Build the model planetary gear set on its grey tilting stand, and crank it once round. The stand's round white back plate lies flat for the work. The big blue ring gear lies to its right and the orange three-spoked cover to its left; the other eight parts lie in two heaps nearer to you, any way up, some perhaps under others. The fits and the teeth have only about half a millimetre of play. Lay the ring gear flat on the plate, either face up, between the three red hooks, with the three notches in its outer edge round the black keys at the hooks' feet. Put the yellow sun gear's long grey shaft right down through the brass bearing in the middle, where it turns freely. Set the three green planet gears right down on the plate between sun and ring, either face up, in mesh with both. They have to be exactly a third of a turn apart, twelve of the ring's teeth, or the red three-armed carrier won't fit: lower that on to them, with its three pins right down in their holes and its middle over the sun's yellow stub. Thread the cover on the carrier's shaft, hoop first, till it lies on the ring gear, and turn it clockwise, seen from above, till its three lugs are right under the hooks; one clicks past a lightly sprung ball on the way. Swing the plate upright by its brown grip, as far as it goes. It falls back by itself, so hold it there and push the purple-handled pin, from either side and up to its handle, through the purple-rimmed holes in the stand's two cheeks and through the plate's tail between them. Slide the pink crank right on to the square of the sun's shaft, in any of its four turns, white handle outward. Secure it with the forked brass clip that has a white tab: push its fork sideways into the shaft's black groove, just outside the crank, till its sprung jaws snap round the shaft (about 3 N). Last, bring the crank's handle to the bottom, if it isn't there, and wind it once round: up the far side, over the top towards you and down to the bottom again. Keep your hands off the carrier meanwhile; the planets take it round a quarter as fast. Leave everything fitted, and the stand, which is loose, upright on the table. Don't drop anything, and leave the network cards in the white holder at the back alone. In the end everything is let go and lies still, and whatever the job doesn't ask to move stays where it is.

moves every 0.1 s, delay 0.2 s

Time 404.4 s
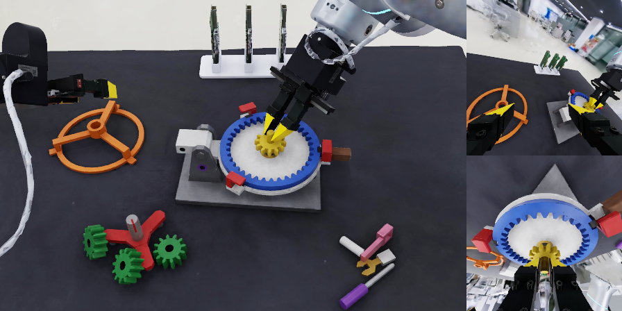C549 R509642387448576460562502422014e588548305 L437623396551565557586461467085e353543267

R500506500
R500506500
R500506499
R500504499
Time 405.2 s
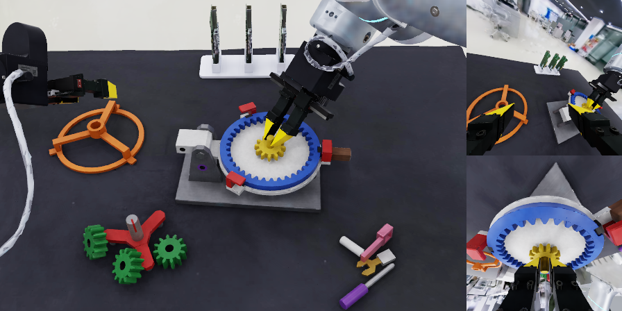C549 R509644387448576460562502422014e587549306 L437623396551565557586461467085e353543267

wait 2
R500500500500500499514 L506504490497505505500
R500500500499500499506 L512508480494510511500
R503495502 L512504479495511514500
R505489506 L511500481496511514500
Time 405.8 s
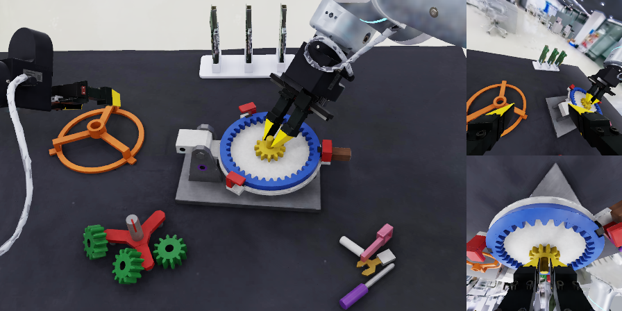C549 R509645387449576460563501422018e587550306 L439626392551569551586463464085e354541266

R509483510 L513501480495511514500
R511479512 L513501480495511513500
R522482506508496501500 L514500481495512513500
R532487497515491501500 L515501481495511513500
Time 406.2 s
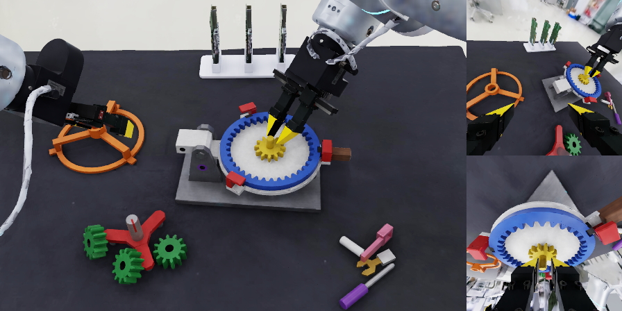C549 R511642388450576458563499422019e588549306 L444630382543583536585476452085e360534264

R523490490508494500500 L511498491498507508500
R522489486508494500500 L513500489498508507500
R530491488513491500500 L512506482495510511500
R522491487508494500500 L512503488497507508500
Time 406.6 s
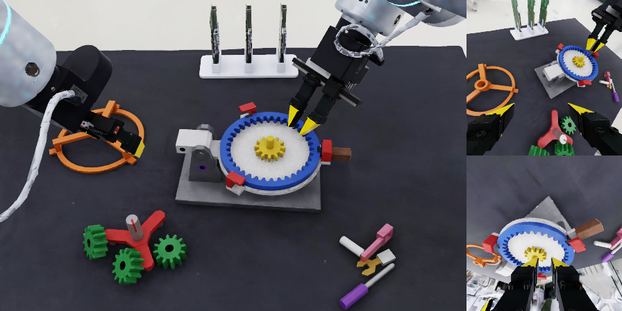C549 R521639389452581466570511429019e594543301 L448631375534591525580485442085e365530264

R523489487508494500500 L515499489497507507500
R530491488513491500500 L514505481495510511500
R522492488508494500500 L512502489497508508500
R523490486508494500500 L516501488497508507500
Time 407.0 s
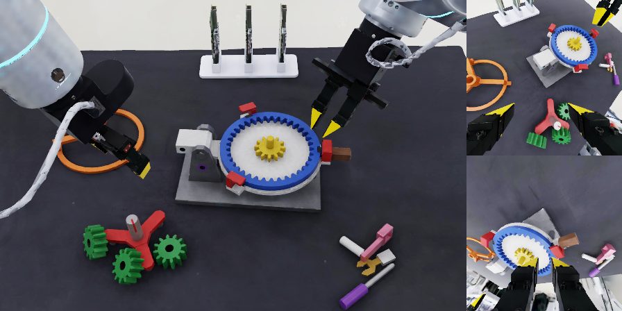C549 R531638386456586474578522441019e601536294 L451634367524596515575491434085e369528265

R530491488513491500500 L514505482495510511500
R522492487508494500500 L513503488497508508500
R523492486509494501500 L517502488497508507500
R529492488514491500500 L514505482495510511500
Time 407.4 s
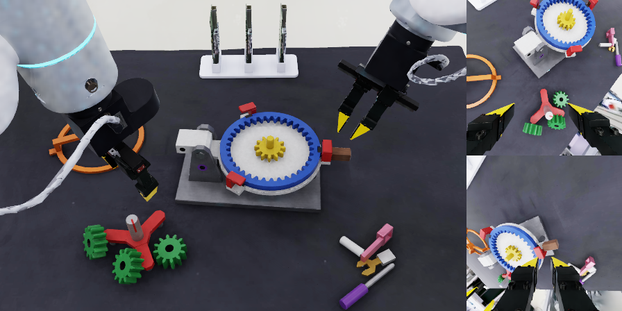C549 R540636383459589483583529453019e610529286 L455636361512599506568496426085e374527268

R522493486508495500500 L513504487497508507500
R523492486508494501500 L517503487497509507500
R529492488513490501500 L513506481495510511500
R522494488508495501500 L514504487496508508500
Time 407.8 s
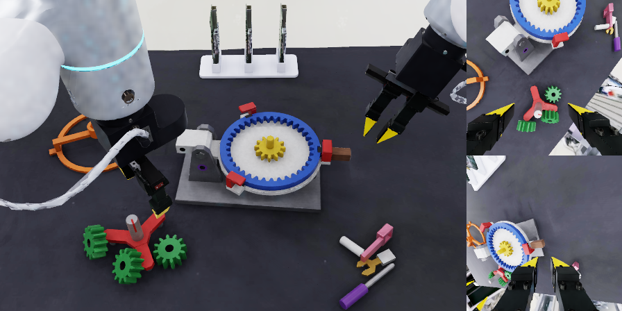C549 R550634380460591492588535467019e619526277 L459638355501600500559499420085e380526271

R524494487508495501500 L515510488497508507490
R528493488513491500500 L510517486496508508490
R522494488508494501500 L509516487497506506494
R520495487506496501500 L505519493499503503484
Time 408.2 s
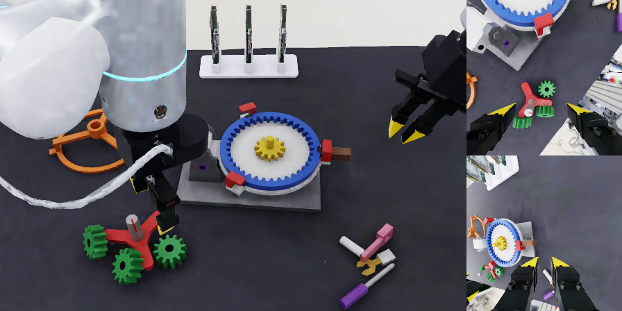C549 R559632377461592503591539484019e629525269 L462641349489599494551501414078e387525274

R520494491509495500500 L499521497500501501485
R520495490508495501500 L496522496499500501492
R516497490505496501500 L495520495
R513497493505497501505 L497512497
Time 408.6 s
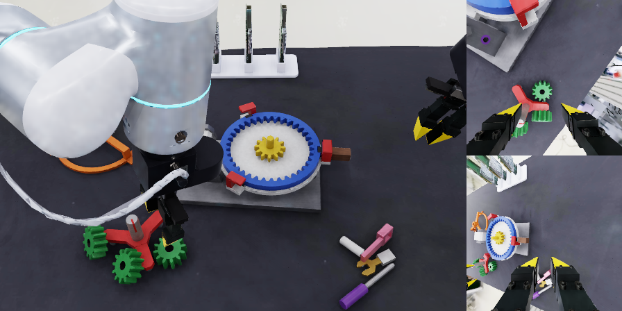C549 R567631374461591511592540497019e638526261 L464647347485599494547502412061e390526278

R511497495504497501505 L499505498
R510498495503498500500
R509498497503499500500
R506498496502499501500
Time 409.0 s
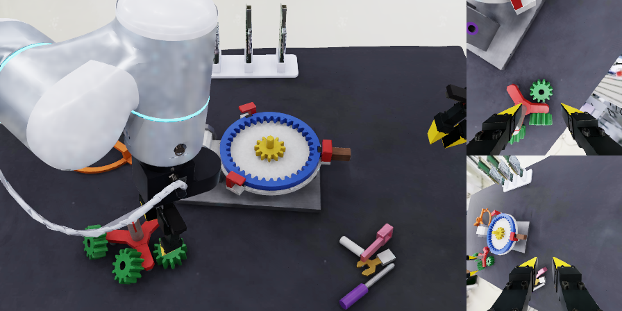C549 R572630372459590515591540505023e644527256 L463651346484599493547501412061e391527279

R506499496502498501500
R507498498503498500500
R506498498
R504499497502499500516
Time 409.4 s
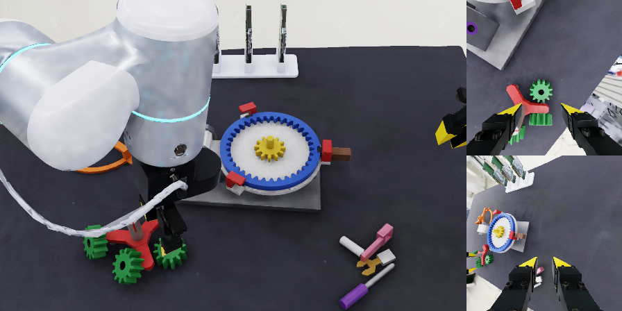C549 R575629371459589517591540509023e646528253 L463651346484598493547501412061e391527279

R502499498503498500516
R501500498501499501509
hold
hold
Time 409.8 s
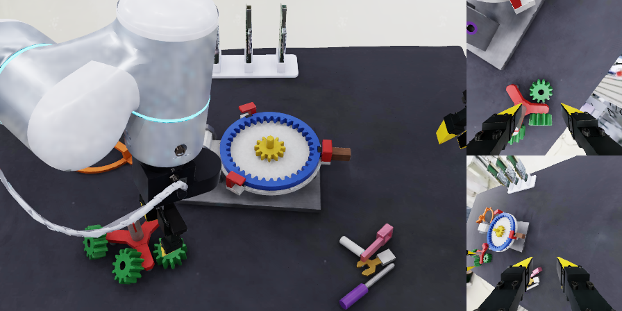C549 R576629371459589519591540512039e648528252 L463651346484598493547501412061e391528279

R500498500
R500498500
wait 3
L505513504
L510526508499500499500
L507533503
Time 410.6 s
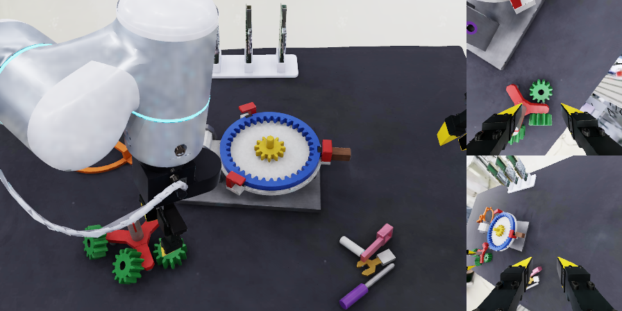C549 R576629370458589519591540512039e648529251 L464652346484599493547501412061e391528280

L501533499
L498525497
L497519497
L498510498499500500460
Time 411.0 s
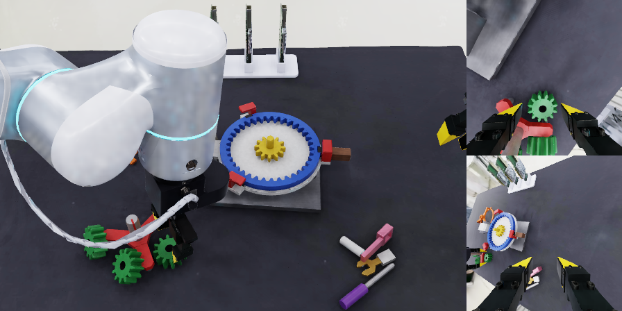C549 R576629370458589519591540512039e648529251 L466662348485599493547500412061e394532286

L498505498499500500460
L499501499500500500460
L499501499500500500460
L499501499500500500460
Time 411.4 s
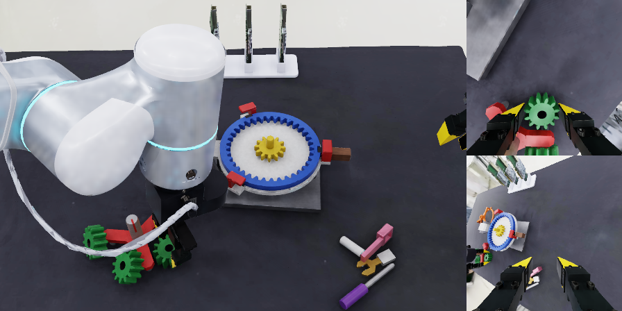C549 R576629370458589519591540512039e648529251 L465666348485599492547500412053e394534287

L499495499
L499488499
L500478500
L501471502
L502478503
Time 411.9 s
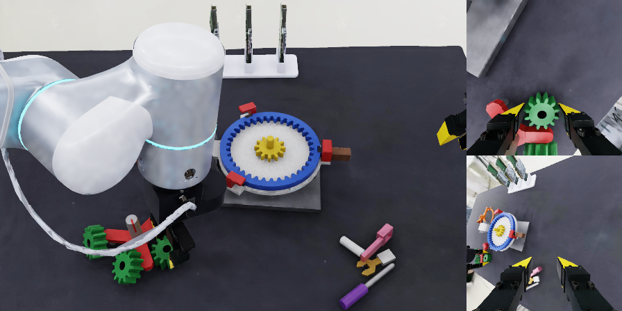C549 R576629370458589519591540512039e648529251 L465664347485598491547499412053e394533286

L502488503
L501495501
L501497500
L501498500
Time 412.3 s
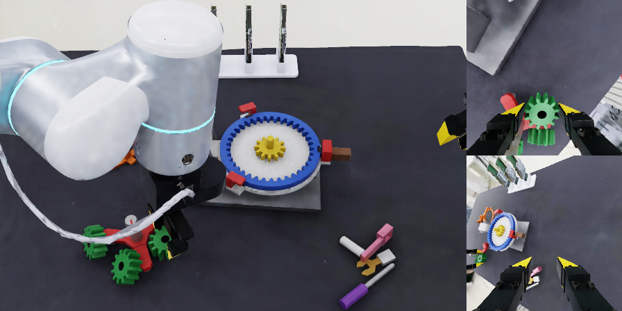C549 R576629370458589519591540512039e648529251 L465658347485599492547500412053e393531284

hold
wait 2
L506477504
L512455508500498500490
L530449525502491499490
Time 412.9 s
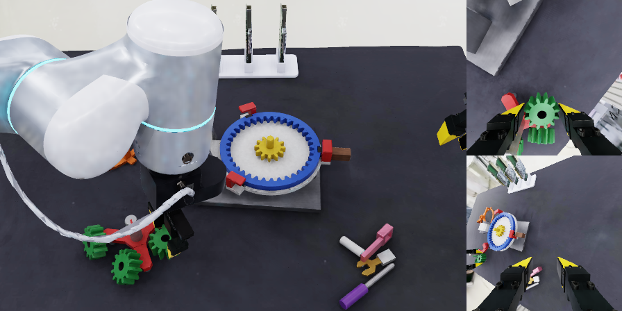C549 R576629370458589519591540512039e648529251 L465657347485598491547499412053e393530283

L541456535503486499490
L540471533502488500490
L535480526502490500490
L532483523501490500490
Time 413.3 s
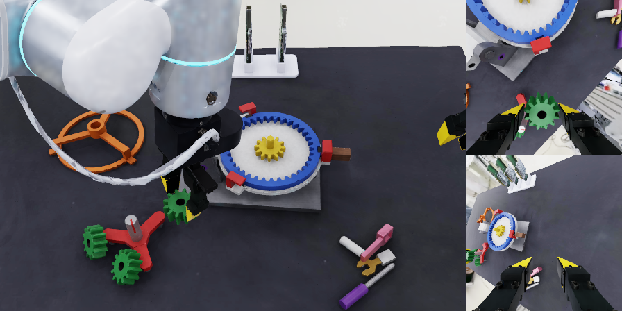C549 R576629370458589519591540512039e648529251 L474640354486598489559499420053e399528283

L522489517501494500490
L523491519501493500490
L526490519500490500490
L531488524501489500490
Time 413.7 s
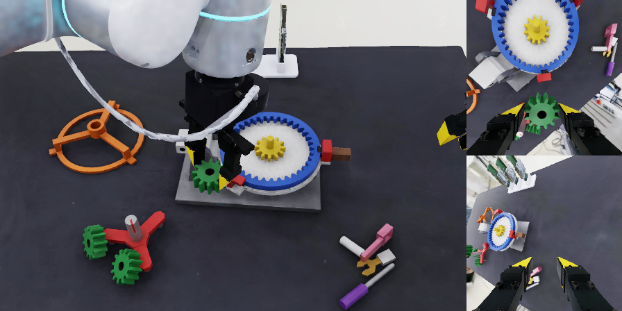C549 R576629370458589519591540512039e648529251 L485633362488599488569500428053e408531287

L523492517501493500490
L523505516501493500490
L523514516500491500490
L522519516500491500490
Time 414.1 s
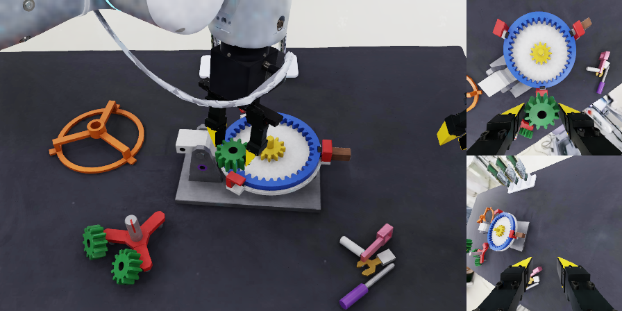C549 R576629370458589519591540512039e648529251 L494629368490599487578500438053e417534291

L518519514499492501490
L510513509499496501490
L507513507500497500490
L505514505
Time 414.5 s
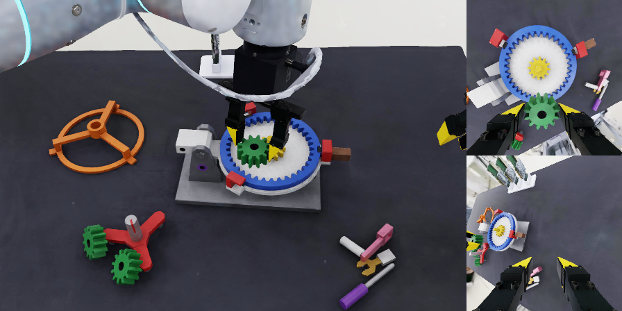C549 R576629370458589519591540512039e648529251 L502634373491599486585500447053e424539295

L503514504500498500490
L502514503
L502511503500498500490
L502510503
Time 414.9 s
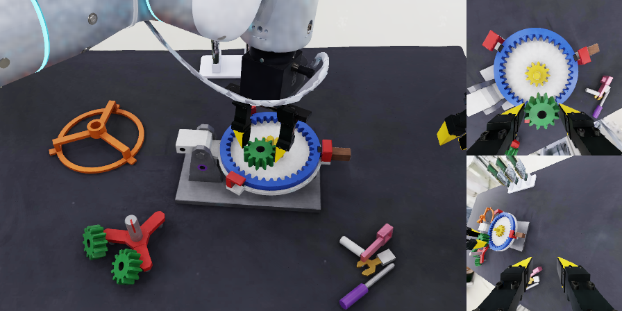C549 R576629370458589519591540512039e648529251 L504637375492599486586500449053e426542297

L501509502499498501490
L501509502
L502509503500498500490
L501507502
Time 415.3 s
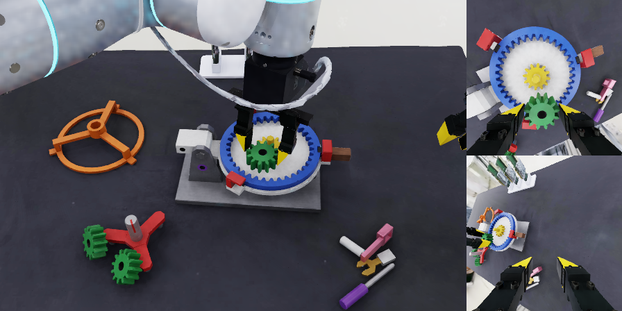C549 R576629370458589519591540512039e648529251 L505640376492599486587500450053e427543298

L499505501
L499504500
L500504500
L500503500
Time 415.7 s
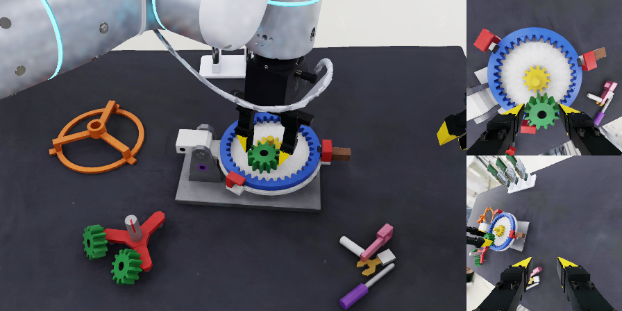C549 R576629370458589519591540512039e648529251 L505641376492599486588500452053e428544299

hold
hold
hold
hold
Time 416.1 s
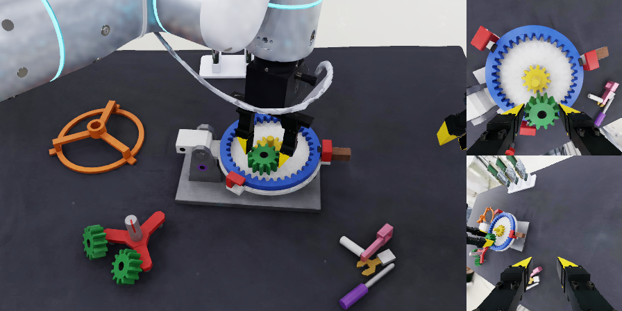C549 R576629370458589519591540512039e648529251 L505642376492599485588500452053e428545299

L499502500
L499505500
L498506500
L498506500
L499505499
L500505499
